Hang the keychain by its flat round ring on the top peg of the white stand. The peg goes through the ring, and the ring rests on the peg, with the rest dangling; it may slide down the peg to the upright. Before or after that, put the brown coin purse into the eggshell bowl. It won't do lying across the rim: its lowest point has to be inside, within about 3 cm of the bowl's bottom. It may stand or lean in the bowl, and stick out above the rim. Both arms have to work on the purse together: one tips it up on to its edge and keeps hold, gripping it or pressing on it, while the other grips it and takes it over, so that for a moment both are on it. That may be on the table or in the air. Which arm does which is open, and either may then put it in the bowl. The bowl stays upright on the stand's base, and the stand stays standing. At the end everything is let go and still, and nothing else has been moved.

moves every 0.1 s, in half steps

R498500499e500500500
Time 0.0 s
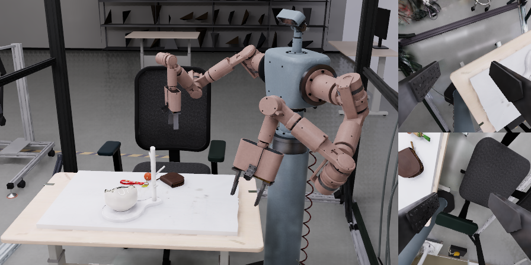C520 R463690779500600500469500595082e492655820 L533687579471595487416481550082e602643550

R499502492500494500500e499502494
R497504485499490502500e499502492
R495508478497486500500e499502489
R491510473497480500500e498502486
R488510467497478500500e499500482
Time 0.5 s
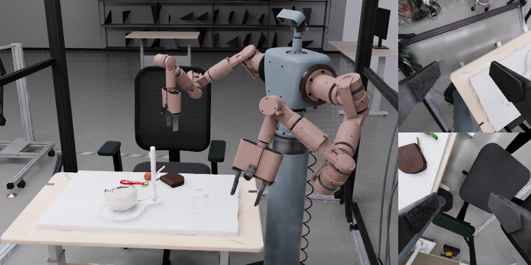C520 R461692775500600498456502590082e492655818 L533687579471595487416481550082e602643550

R487512462496474502500e499500479
R487514459496470502500e497500478
R485516455498468503500e497500475
R483518451498464503500e497498472
R483518448498460503500e498498470
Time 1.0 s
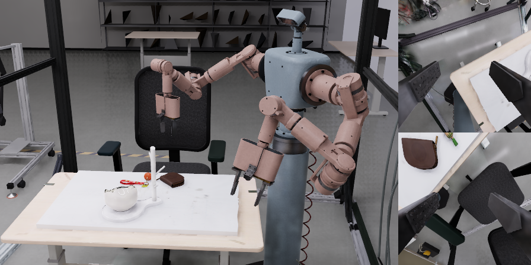C520 R456696764499600495430503572082e491655812 L533687579471595487416481550082e602643550

R483520448499458504500e498498468
R482522445498456506500e498498468
R482522442498456506500e498496468
R482522442499454507500e497494465
R480524441501450508500e499494463
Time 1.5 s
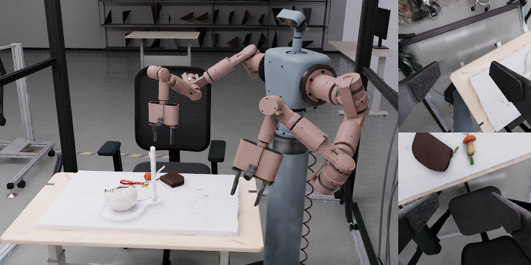C520 R451702750496600493406498535082e490654805 L533687579471595487416481550082e602643550

R480526441504450508500e500494462
R481526444504450508500e500492462
R481524444504448511500e500494464
R481524444506446512500e501494463
R481524447507446511500e501492463
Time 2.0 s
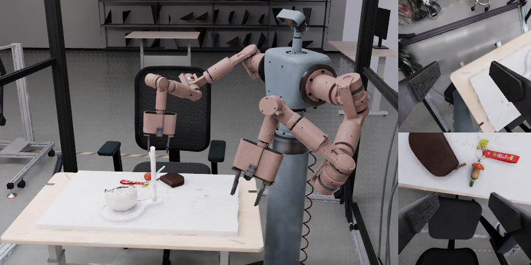C520 R445709737490599495402489484082e490652796 L533687579471595487416481550082e602643550

R480524448507448511500e501490463
R480522451508448512500e503490464
R480520454510448513500e505490465
R480520454510448513500e503490467
R481518457513450513500e503490467
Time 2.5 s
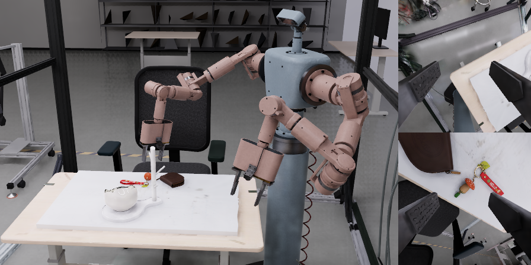C520 R439716726481598497424483438082e491649787 L533687579471595487416481550082e602643550

R480516461513452513500e503490467
R481512462513452513500e505490471
R482512465513454513500e505490471
R481510467513458513500e505490471
R482508471514462511500e506490474
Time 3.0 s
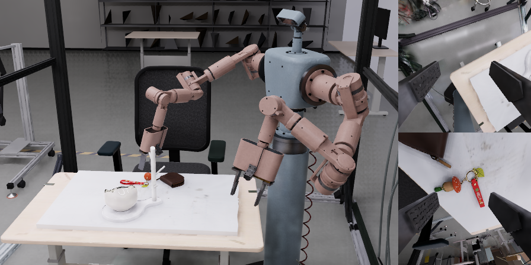C520 R433720719471596499459487410082e491646781 L533687579471595487416481550082e602643550

R484506472513464510500e506490474
R486504473511466509500e505492478
R487502477511470509500e505492481
R491500480511474509500e504492482
R492500481509478507500e505494484
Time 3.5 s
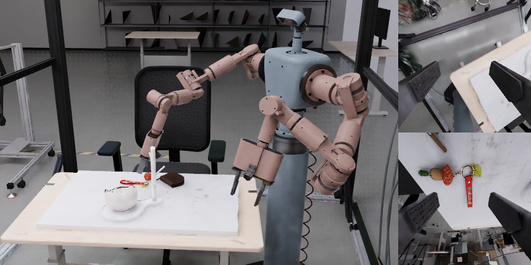C520 R428721715464593500487495401082e492644776 L533687579471595487416481550082e602643550

R492500484506482505500e504496485
R497500488505488504500e503498490
R500500490503494502500e503498492
R502498491e502500494
R502498494
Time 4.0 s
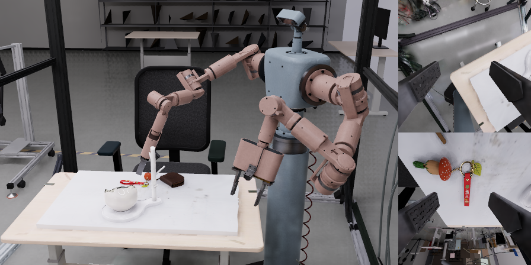C520 R427721714462592501494499400082e493644774 L533687579471595487416481550082e602643550

R503500492
R502498494
R502498497
R501500498
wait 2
R492506497e502500494
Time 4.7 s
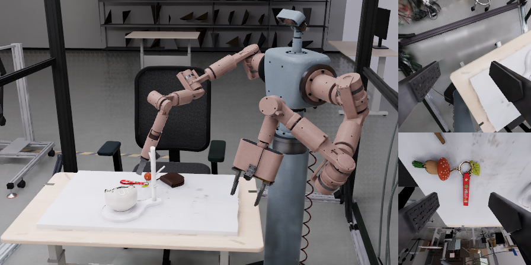C520 R427721713461592501494498400082e493643773 L533687579471595487416481550082e602643550

R478524493499500502500e508498481
R468546492e514496470
R470558496e517496462
R481558498502500501500e517496465
R494540498e512498479
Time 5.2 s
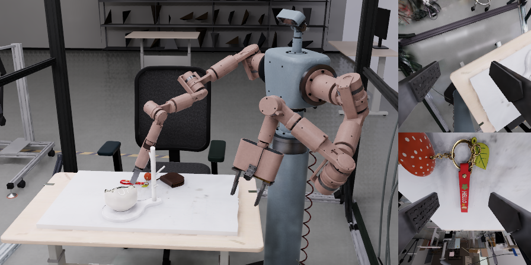C520 R420733712460591501494499400082e496642765 L533687579471595487416481550082e602643550

R502516497e502500497
R501504498
hold
hold
hold
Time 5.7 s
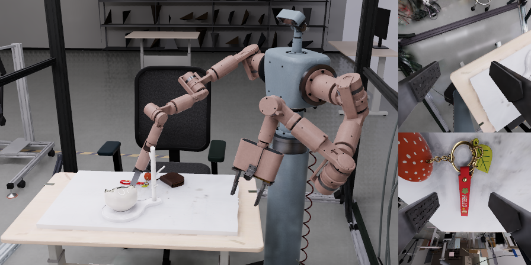C520 R420734712460591501495499400082e497642764 L533687579471595487416481550082e602643550

R500502500500500500492e499506507
R500504500500500500492e501506506
R502506501500500500484
R501504498500500500484
R500506500500500500484
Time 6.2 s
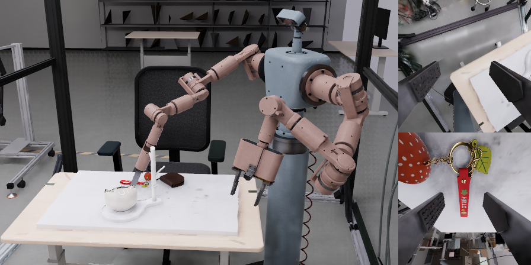C520 R420735712460591501494498400059e498643764 L533687579471595487416481550082e602643550

R500504500500500500484
R500504500500500500484
R500504500500500500488
R500504500500500500494
R500504500
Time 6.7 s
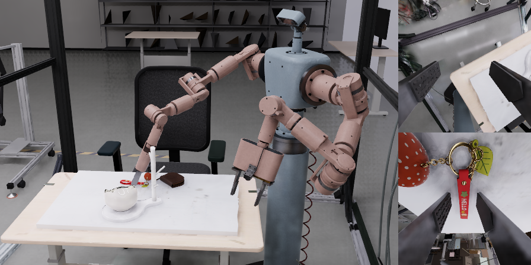C520 R420736712460592501494498400040e498643763 L533687579471595487416481550082e602643550

R500504500
R500506500
R500506500
hold
R500504500
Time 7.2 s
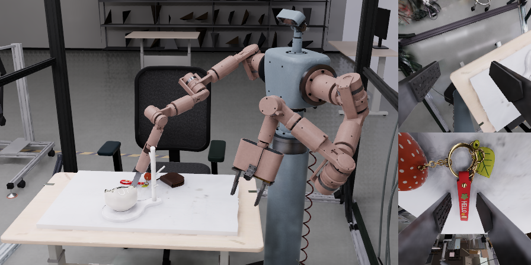C520 R420737712460592501494498400040e498642763 L533687579471595487416481550082e602643550

R500506500
R500500500
hold
hold
hold
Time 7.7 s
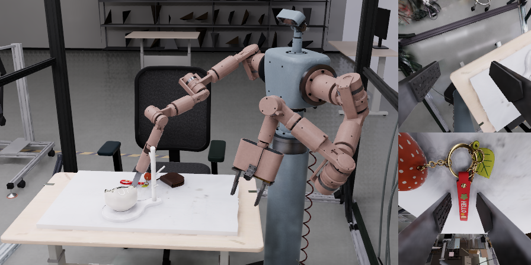C520 R420737712459591501495499400040e498642762 L533687579471595487416481550082e602643550

R500502500500500500492
R502502501500500500492
R500500500500500500489
R500502500500502500491e502494494
hold
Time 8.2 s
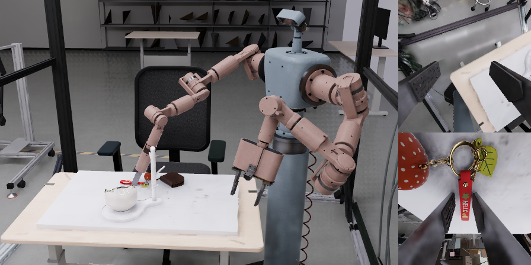C520 R420737712459591502494499400027e498642762 L533687579471595487416481550082e602643550

hold
hold
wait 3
R501500498500500500492
R501500498500500500492
R500500500500498500486
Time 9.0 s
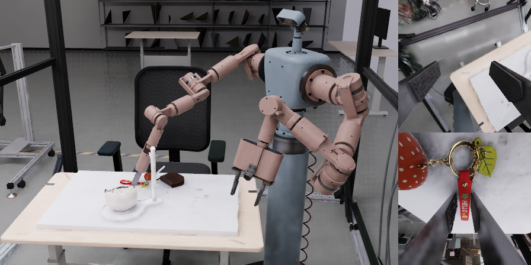C520 R420737712459591501494499400018e498642762 L533687579471595487416481550082e602643550

R500500500500498500487
R502502501500500500489
R500500500500500500494
R500500500500500500494
R500500500500500500493
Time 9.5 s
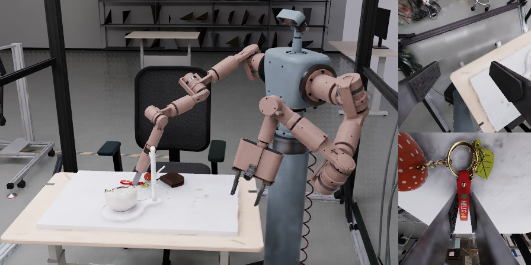C520 R420737711459591501494498400016e498642762 L533687579471595487416481550082e602643550

hold
hold
hold
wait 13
R500476500
R500450500498500503490
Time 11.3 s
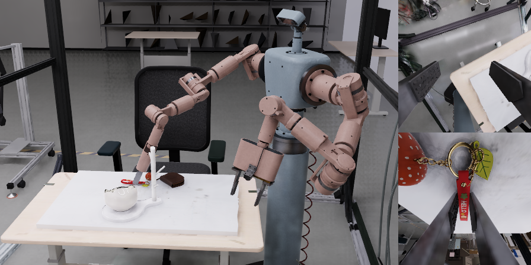C520 R421734711459591501494498400016e498644765 L533687579471595487416481550082e602643550

R498446499489498514490e479552588
R497452500482498526490
R501462506482498529490
R503464502480496528490
R503464500480496528490
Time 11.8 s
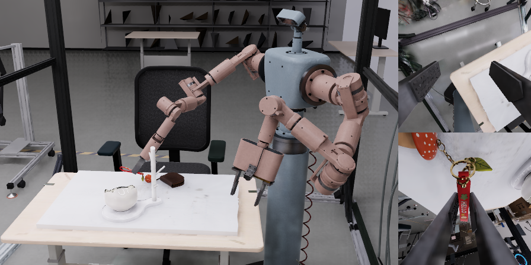C520 R420721709440578485496478402016e495657787 L533687579471595487416481550082e602643550

R504464501480496528490
R505464497479492527490
R507466495479490524490
R508468493479490524490
R509468492477490525490
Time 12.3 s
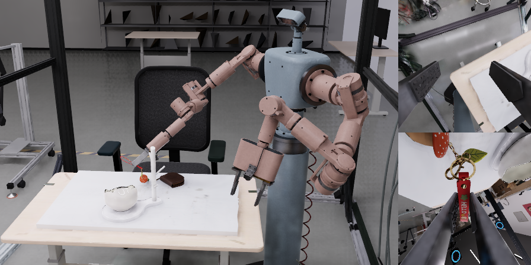C520 R421710706425556465510458410016e499665804 L533687579471595487416481550082e602643550

R510468490477488523490
R512468489478486521490
R512468489478482518490
R513468487476480517490
R511468486476480517490
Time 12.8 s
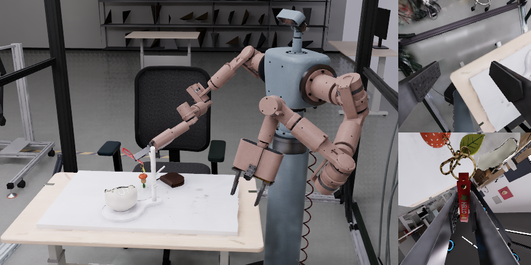C520 R423701701424531443532442425016e504671816 L533687579471595487416481550082e602643550

R512470484476480517490
R512470484479478514490
R515470484480476512490
R514468483480474509490
R515470481478474508490
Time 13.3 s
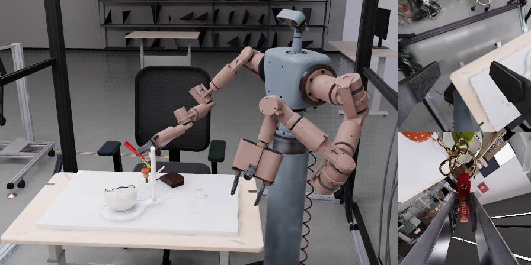C520 R427691696437508423553432449016e509674823 L533687579471595487416481550082e602643550

R513470480478474508490
R515470478481472508490
R516468477482470506490
R516468477483470502490
R516468474484468500490
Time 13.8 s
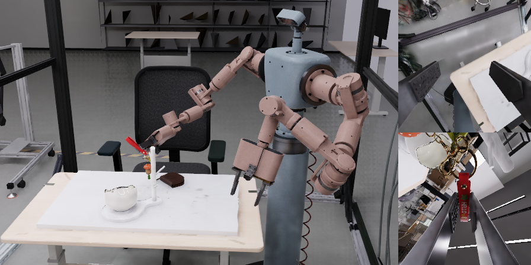C520 R430684691460491409565428478016e507673819 L533687579471595487416481550082e602643550

R516466474486468502490
R516464474485468503490
R517464472483468502490
R509476482490482500490
R502488491
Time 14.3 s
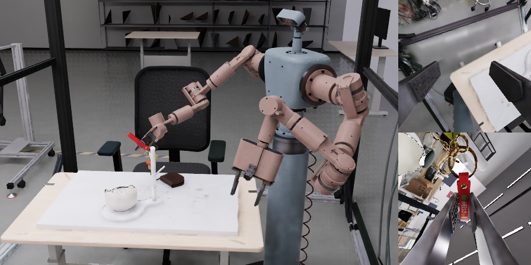C520 R433677685481480404568427502016e500667806 L533687579471595487416481550082e602643550

hold
hold
hold
hold
hold
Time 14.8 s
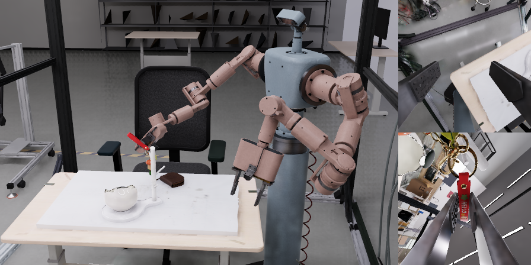C520 R433677685481480404568427502016e499667806 L533687579471595487416481550082e602643550

hold
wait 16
R497498488
R496496476
R497494475
R497494478
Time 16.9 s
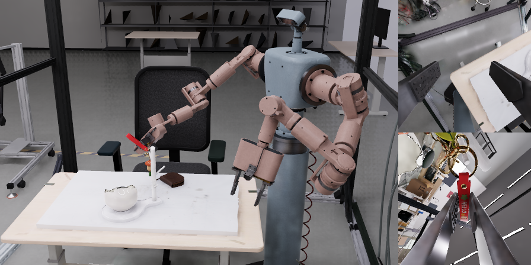C520 R433677681481481404568427502016e499666802 L533687579471595487416481550082e602643550

R497494478
R497496482
R502498484
R505498484
R506498487
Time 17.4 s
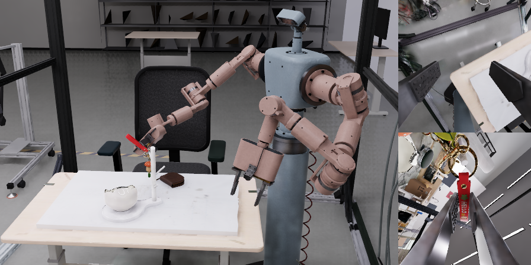C520 R433676677481480404568427502016e499665798 L533687579471595487416481550082e602643550

R505498491
R502502494
R503504492
R503506490
R503504492
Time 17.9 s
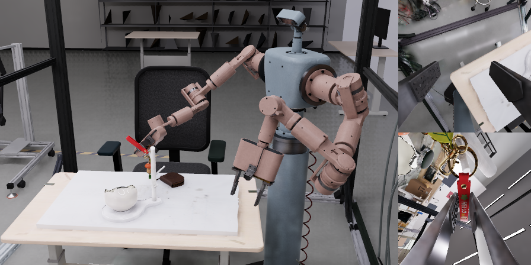C520 R434677675481480404568427502016e499665796 L533687579471595487416481550082e602643550

R502502494
R502504494
R502504494
R504504495
R504502495
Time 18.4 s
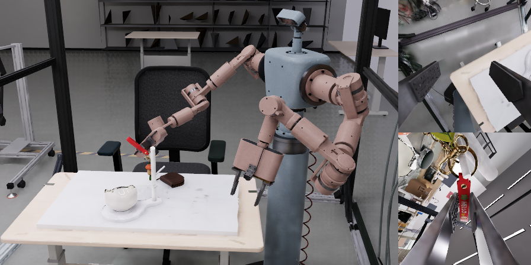C520 R434678674481480404568427502016e499665794 L533687579471595487416481550082e602643550

R501502496
hold
R501502498
R502504497
R501504496
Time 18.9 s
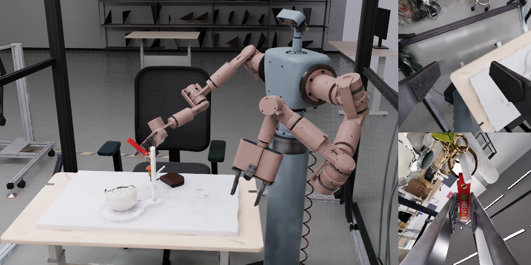C520 R435679673481480404568427502016e499665793 L533687579471595487416481550082e602643550

R501502496
R502502497
R502502497
R501502496
R501502496
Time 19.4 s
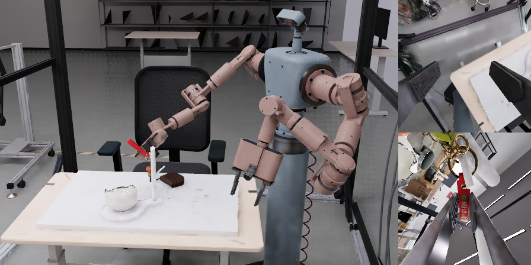C520 R435680672481480404568427502016e500665792 L533687579471595487416481550082e602643550

hold
hold
hold
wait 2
R496506499501500486490
R493512499501500470490
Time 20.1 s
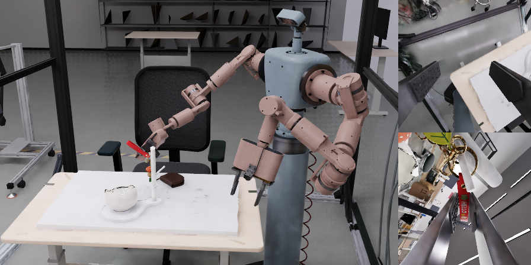C520 R435680671480482404562421502016e500665792 L533687579471595487416481550082e602643550

R493514499501500467490
R492516501501500467490
R492514501501500467490
R494514501502500466490
R494514501501500467490
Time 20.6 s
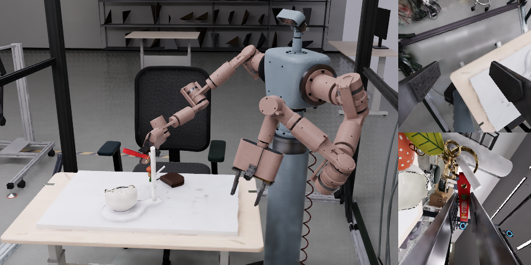C520 R433684671476490404532405502016e498664797 L533687579471595487416481550082e602643550

R496516502501500467490
R496516502502500466490
R496516502502500468490
R497516500502500468490
R498516499501500467490
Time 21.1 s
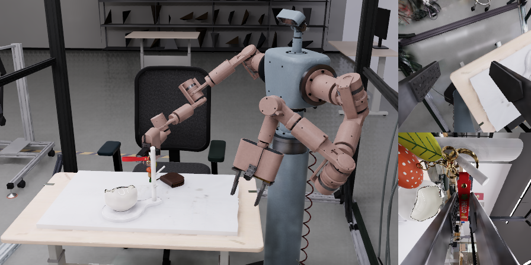C520 R432689671474499404499400501016e496661800 L533687579471595487416481550082e602643550

R499514502501500467490
R500516500501500467490
R500516500502500468490
R503514500502500468490
R501506498501500483540
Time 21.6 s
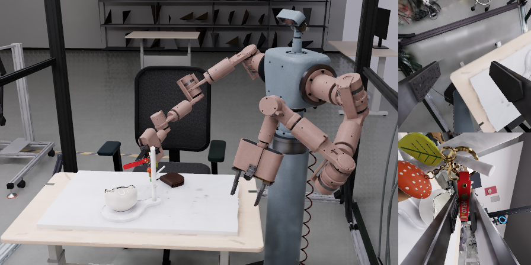C520 R432693671474507404470405501026e493656801 L533687579471595487416481550082e602643550

R500500500500500497540
R499500502500500500540
R500500500500500500528
R500500500500500500512
hold
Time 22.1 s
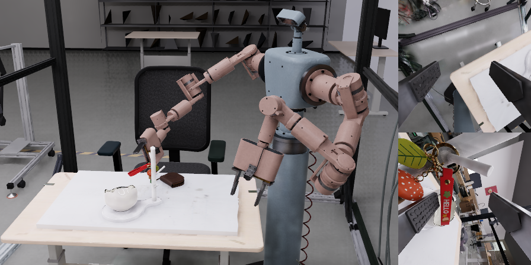C520 R432693671475507404469405501082e492655802 L533687579471595487416481550082e602643550

hold
hold
hold
R492480532
R486458566
R479450581
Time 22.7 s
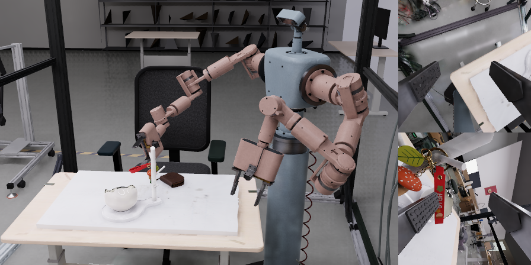C520 R431687679475507403469405501082e490652810 L533687579471595487416481550082e602643550

R478450582
R479450581
R478450582
R485470547
R493492515
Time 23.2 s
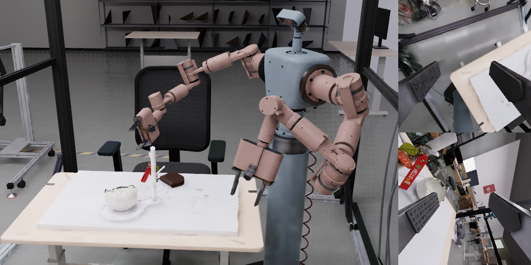C520 R425676696474508404470405501082e489643827 L533687579471595487416481550082e602643550

hold
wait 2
R498502503500502497500e502500501
R493510509498508486500e502502507
R488524518496514469500e505502517
R486540530495522458500e509504525
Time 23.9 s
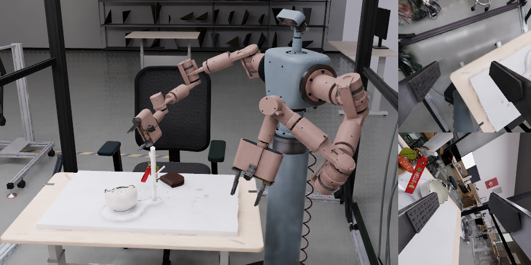C520 R424679698468510406454411506082e489643829 L533687579471595487416481550082e602643550

R488554541494528449500e512506533
R493572553494532439500e514506537
R500586564497538433500e516504541
R513598574496540431500e516502541
R528606581498540432500e519502541
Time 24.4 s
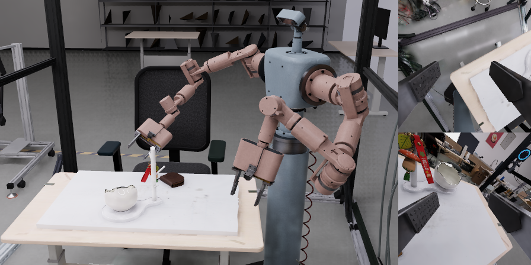C520 R424701714450531419418453533082e493644838 L533687579471595487416481550082e602643550

R542610585499540433500e519502538
R552606585500542436500e520502536
R558596582504536447500e516500531
R556578570504530457500e514498527
R546558555503524467500e509498520
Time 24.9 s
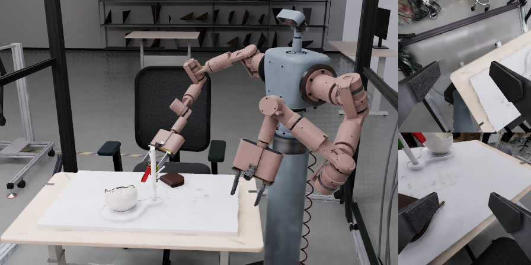C520 R438725734448558437421496561082e497644846 L533687579471595487416481550082e602643550

R529534534504512482500e506498512
R512512514501504493500e503500505
R502502504
hold
hold
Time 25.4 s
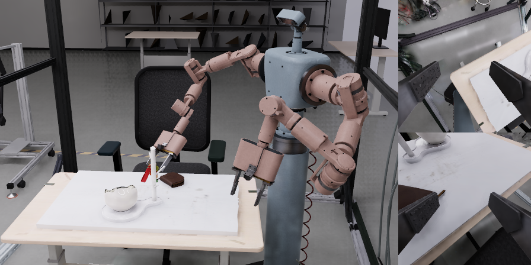C520 R441729737449561439423500564082e498644847 L533687579471595487416481550082e601643550

hold
L493504505e496502502
L477510520503500502500e488504506
L454520542508502506500e479508514
L432532563511502509500e467514522
L415542581515502510500e456518529
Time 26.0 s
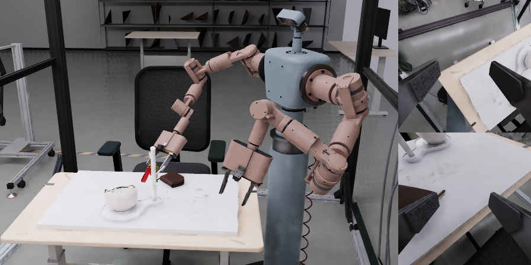C520 R441729737449561439423500564082e498644848 L521692589465594493417473549082e596645554

L403550599517504511500e449520539
L398556618517504514500e443522546
L396558634519504515500e439524554
L399560647520506516500e439524561
L403558658520508516500e438524568
